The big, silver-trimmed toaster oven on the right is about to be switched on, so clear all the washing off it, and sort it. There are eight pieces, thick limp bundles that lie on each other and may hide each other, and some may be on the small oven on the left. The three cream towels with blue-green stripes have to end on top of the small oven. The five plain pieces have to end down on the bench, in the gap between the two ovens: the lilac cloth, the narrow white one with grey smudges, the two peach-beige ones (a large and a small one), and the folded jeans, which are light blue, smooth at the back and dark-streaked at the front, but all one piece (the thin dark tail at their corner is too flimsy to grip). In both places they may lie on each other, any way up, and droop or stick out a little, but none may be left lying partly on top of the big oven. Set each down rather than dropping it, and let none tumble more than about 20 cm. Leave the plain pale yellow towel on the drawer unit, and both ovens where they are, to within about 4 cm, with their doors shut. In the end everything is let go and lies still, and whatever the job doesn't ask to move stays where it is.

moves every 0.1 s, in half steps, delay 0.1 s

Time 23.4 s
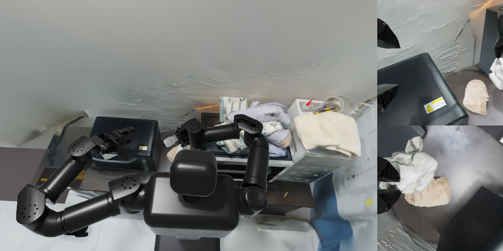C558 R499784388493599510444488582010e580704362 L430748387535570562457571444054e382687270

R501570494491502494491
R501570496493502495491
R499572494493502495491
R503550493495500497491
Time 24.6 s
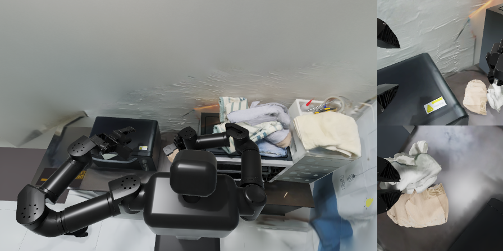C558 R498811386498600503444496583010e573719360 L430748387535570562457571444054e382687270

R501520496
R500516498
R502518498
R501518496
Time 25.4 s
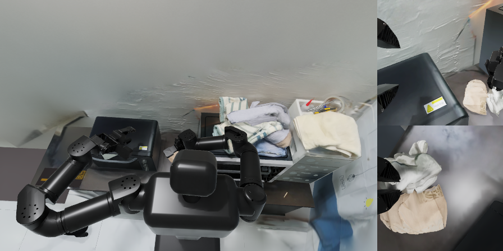C558 R498818386498600503444496583010e572724358 L430748387535570562457571444054e382687270

R501510494
R504504499500502500540
R502502502500502500540
R502502500500502500539
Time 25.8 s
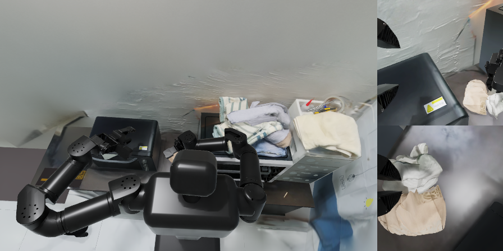C558 R498819385498600503444496583024e572726357 L430748387535570562457571444054e382687270

R502502500500500500521
R502502498500500500509
hold
hold
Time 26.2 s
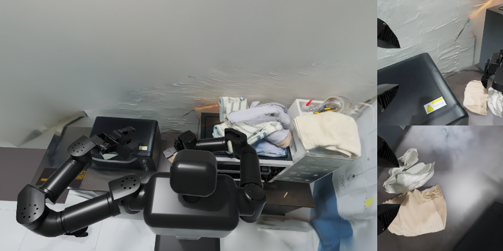C558 R498819385498600503444496583054e572727357 L430748387535570562457571444054e382687270

hold
hold
hold
hold
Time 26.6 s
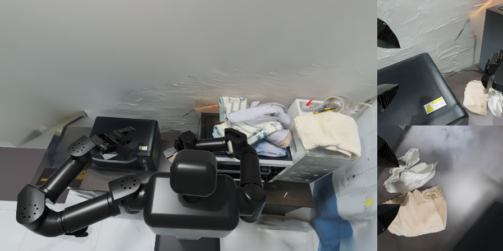C558 R498819385498600503444496583054e572726358 L430748387535570562457571444054e382687270

hold
R502478500 L522496498498502500500
R502456500 L544492496498506500500
R501436504 L562486495500508500500
R501430504 L566486494498508500500
R499426504 L564486493498508500500
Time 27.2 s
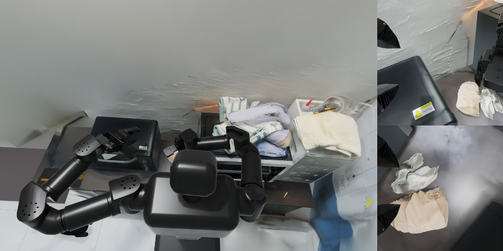C558 R499811385498600503445497583054e574722359 L439747386537571560456570444054e381688273

R496422503 L556486494500506500500
R499428504 L546490496500506502500
R505430505500502502500 L544490496500506502500e496496525
R513428506 L544488496500504500500e496496525
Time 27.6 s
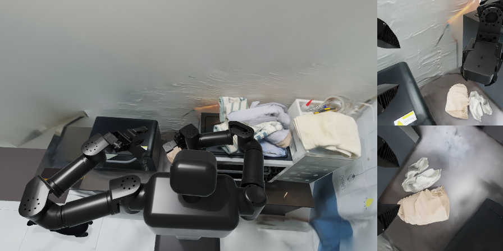C558 R499797385498600502445497583054e577715361 L450745385540572557453570446054e380689278

R514424508501502504500 L546492494498506500500
R507448507 L530496495
R516452507499504504500 L528496497
R529444505497506505500 L536494496498504502500
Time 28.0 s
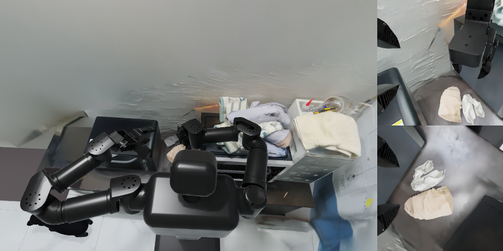C558 R502785386496600502446496584054e582708361 L457743384541572556452569446054e379690283

R535432514499508506500 L547492492498508500500
R520454509499504504500 L530492497
R520454509499504504505 L528492499
R527442505497506507505 L536490498500504502500
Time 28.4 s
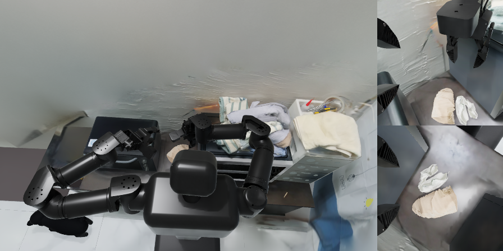C558 R508775387493600500450496587054e589704360 L464742383543573554450569447054e378692288

R533430513499508508500 L548488494500506502500
R519454507501504504500 L530492499
R519454507499504504505 L530492497500504500500
R527444505497504507505 L536490498500506500500
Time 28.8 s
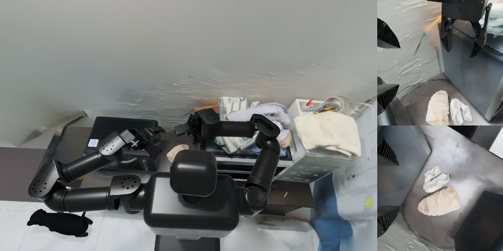C558 R514765388489599499454496589059e596700358 L472741383543573552448568448054e378695296

R535430514499508506500 L544488496500506500500
R521454506 L528492499
R520454509501504504505 L530492499500504500500
R529444505497504507505 L536490498500504502500
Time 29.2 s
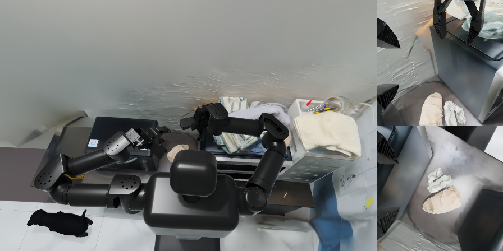C558 R520754390486599498458496591063e602696355 L479740382545574550447567448054e379699305

R535430512499506508500 L544488496500506502500
R520454509501506504500e520466486 L530490497
R522454508501506504505e520464484 L530490499502504500500
R534444510499506504505 L538490499500504500500
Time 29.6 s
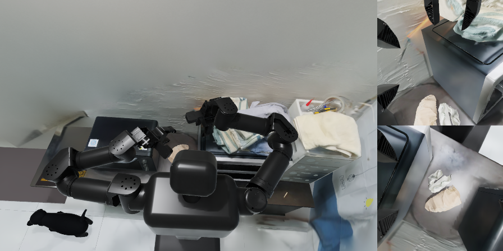C558 R525744391482598497462496592067e607691351 L486738381546575549445567450054e382703315

R541434515497508507500 L548490496
R539436513497508509507 L556488494500506500500e540542576
R543440515499508508505 L565488490498510500500e551546584
R526462510e519468478 L542494495
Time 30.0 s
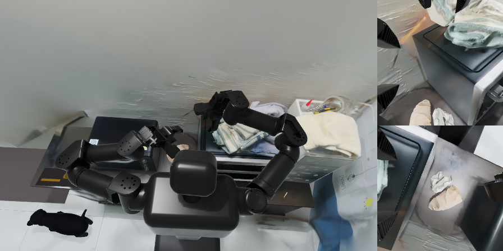C558 R533733393477597496467496594073e613686347 L496736380547575546442566452054e388708328

R528466509499504504506e518464476 L542492499500504500500
R544458510499506504505 L557490498500504500500
R558452516499510506509 L572488491498508500500
R555454515497508507507 L568488494498508502500
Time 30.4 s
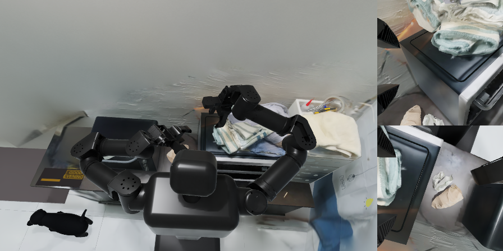C558 R541725395474596496471496596079e618682342 L507734379549575544441566453054e398712341

R556458517497508507509 L568486496498508500500
R558462516499508508506e525478467 L566486496498506500500
R562468516499508508508e524478465 L566486496498506500496
R568472518499510506506 L568486496498508502500e573500546
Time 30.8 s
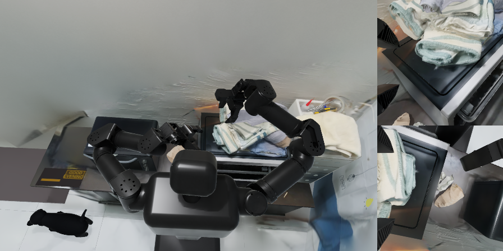C558 R553718398468595495476497597089e623680336 L521732377551576539438564455054e412711354

R566478517497510507500 L569486498500506502500e574500540
R566482517497508507500 L568488496498506500500
R568486518497508507500 L568488494498508500500
R568490518497508507500e512490478 L566488496498506500500
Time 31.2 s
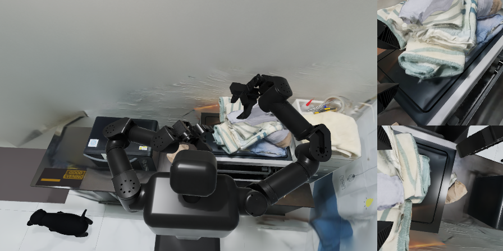C558 R566713401464593496482498598093e627680331 L536729376553577536435564458051e427710362

R570496516495508505500e511488480 L568488496498506502500
R570496518497508505500 L566488496498506502500
R543498511499506504500 L538494499
R532500509 L532496498498504500500
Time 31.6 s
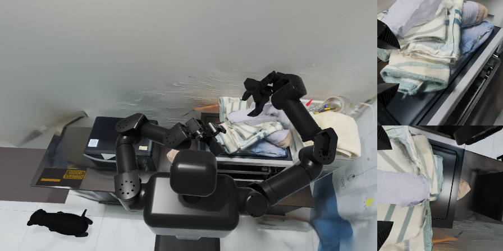C558 R580713404460592496488499599093e629679328 L549727375554578533433563460051e440708366

R532500507498502502500 L538494499
R536500508499504504500e501488492 L538490499500504500500
R523500504e501484492 L525492502
R513496504 L520496500
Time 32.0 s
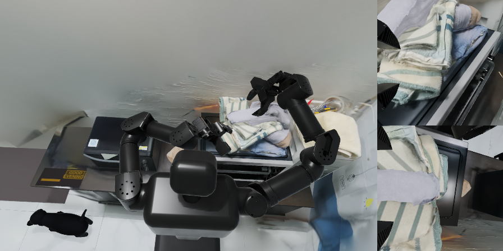C558 R586713406458591495489500599093e629679326 L556725374554578531432562462051e446707367

R502496502 L520496498498502500500
L518498499
L515496503e506484501
L513494502500502500500e504482501
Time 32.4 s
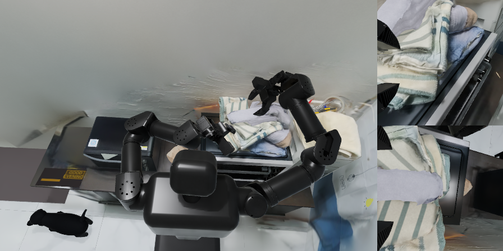C558 R587713406458591496490500599093e629677326 L560725373555579529431562462051e450705367

Re495482497 L511496502
Re495480497 L512498500
L510498500
L507498503
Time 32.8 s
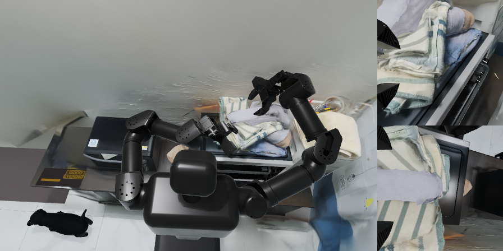C558 R587713406458591496490500599093e629676325 L562724373555579528431562463051e452703367

L503498504
hold
hold
hold
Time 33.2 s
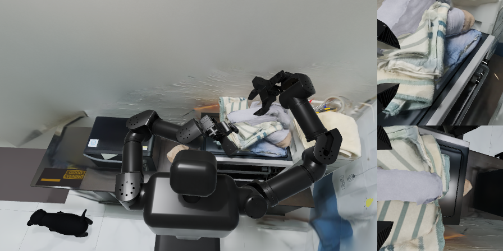C558 R587713406458591496490500599093e629676325 L563724374555579529431562463051e452703367

hold
hold
hold
R496520499498502500500 L513516504
R491540497498504500500 L526534508
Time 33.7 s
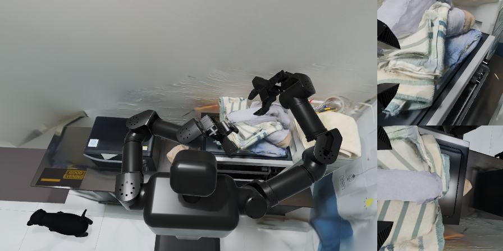C558 R586713406458591496490499599093e629676325 L563724374555579529431562463051e453704367

R489560494498504498500 L532552511500502500500
R489568494498504500500 L535556514
R486560492 L531552513
R488550492498504500500 L526544512
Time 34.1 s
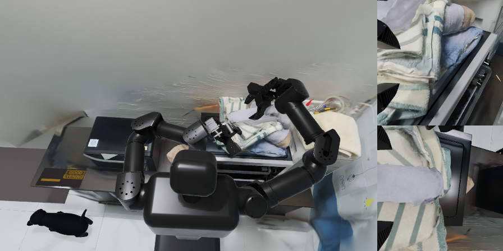C558 R584724406458591497492499600093e631678324 L570733376555578529431562464051e456707367

R489538494e502500498 L522536510e514502500
R491534494e500498498 L518532509e510498500
R491528497 L514526510
R487526498 L514524508
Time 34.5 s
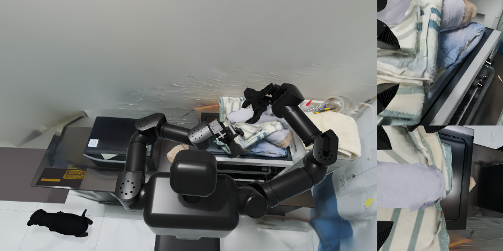C558 R581732406458591498494499600093e631679324 L575740379555578529431562464051e459709367

R493518497498500498460 L509516503500500502460
R499510496498500498460 L502508500500500502460
R500504498498500500460 L500500500500500500460
R500502498498500500460 L500498500500500500463
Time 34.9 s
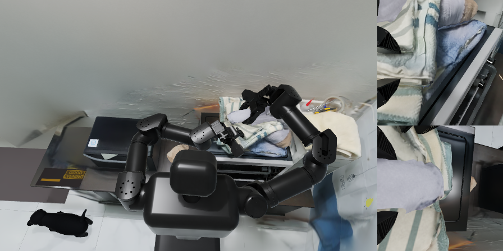C558 R580734405458591498494500600065e631680324 L576742379555579529430562464037e461709366

R500502498500500500460 L500494500500500500464
R500502498500500500460 L500490502500500500464
R502502498500500500460 L500486502e498480502
R502502498500500500460 L500484502e498478502
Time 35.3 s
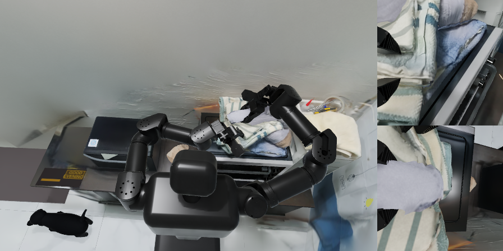C558 R580734405458591498494500600045e631680324 L576741379554579528430561463036e460708367

R502484498500500500460 L492468499
R500466498 L484452499
R504446501 L467444500500500498469
R507436505 L454446502500500500487
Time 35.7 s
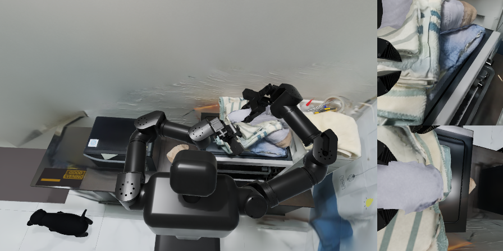C558 R581730404458591496494501600044e631679324 L573735379554579528430561464007e458704367

R515430505 L448446503
R500500500500500500490 L500500500
R500500500 L500500500
R503496493 L489502494
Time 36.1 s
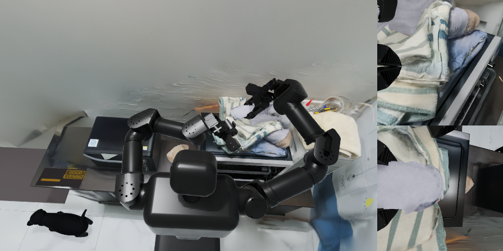C558 R582725404458591495494502600044e630677324 L568731378554579528429561464000e453701368

R505486503 L491488504
R500494502
R500494502
R500494502
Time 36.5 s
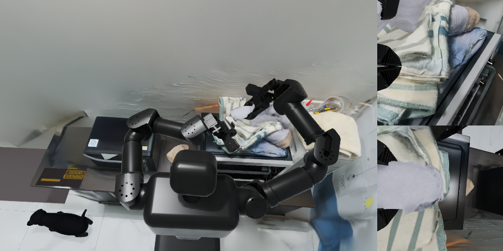C558 R582723404458591496494502600044e630677324 L567729379554579528430561464000e453702368

R500496502
hold
hold
R504484501 L507510493500500498540
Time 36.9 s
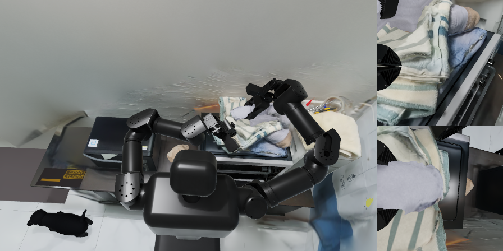C558 R582723404458591496494501600044e630676324 L567729379554579528430561464000e453702368

R506470501 L513520483501500496540
R506458501 L519530478501500496540
R504450501 L518534476501500496535
R502466502 L517534479503500495523
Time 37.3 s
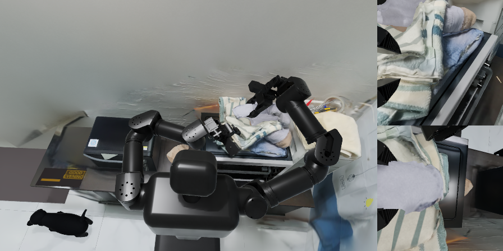C558 R584717404458591496494502600044e630675323 L569732376557577530432564464042e454704367

R498488502 L516534477503500495513
Re494484499 L517534483501500496505
Re494482499 L516532487501500496500
L513530496e506510499
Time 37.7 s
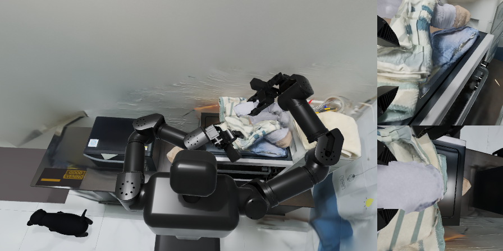C558 R584714404458591496494501600044e629673323 L573738373560574531435567466059e456708367

L514528498501500496500e504508499
L511526504
L509526505
L511524504
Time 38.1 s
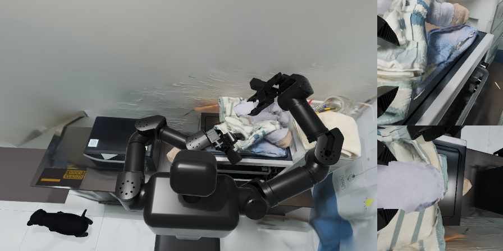C558 R584714404458591496494501600044e629672323 L575743373562572532436569466059e457710367

L511522504
L505514503500500502460
Re494484499 L502506502500500502460
Re494484499 L500504500500500500460
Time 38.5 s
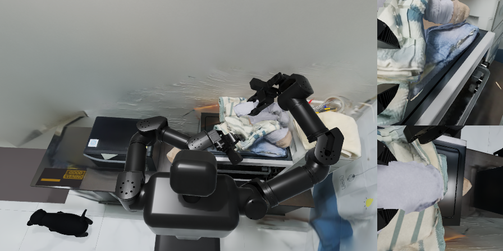C558 R584714404458591496494501600044e629671323 L578743374563571533437571467035e459711366

L494516499496500503465
L494514499496500503466
L494512499497498505466
L496508499
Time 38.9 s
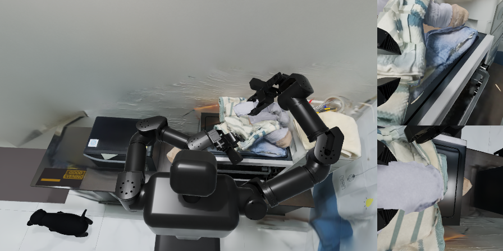C558 R584714404458591496494501600044e628670323 L578743374563571533437571468034e458711366

L496504499
L494488501
Re494486499 L494472503
Re494484499 L493458505500500500469
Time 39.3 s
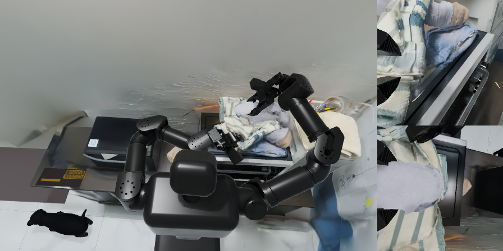C558 R584714404458591496494501600044e628670323 L577742373561573532436569466030e459709367

L489450508502500498473
L475446510502500498475
L466442512502500498475
L460440513502498498477
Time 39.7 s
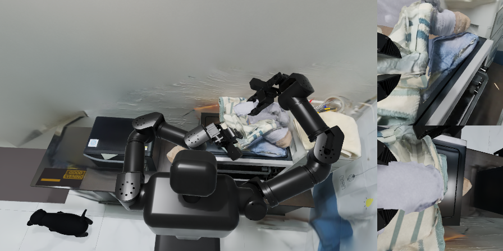C558 R584714404458591496494501600044e628668322 L573733375561573531436569466024e455705367

L458438514502498500477
L473460511502500500477e474472501
L478456512
L468446514500498500490
